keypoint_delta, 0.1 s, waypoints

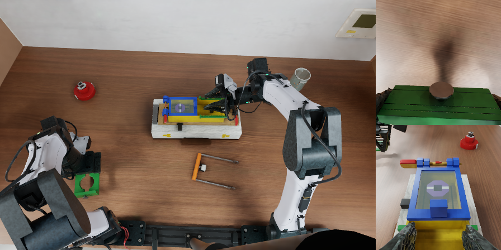R 84 678 430, -94 34 0, 0 0 100, 39. L -315 785 222, 2 100 -3, 99 -1 15, 76. Camera 836, 2 89 45, 100 -2 0

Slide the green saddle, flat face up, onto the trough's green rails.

R500501501500499494500500503 L499493503457501501538500515
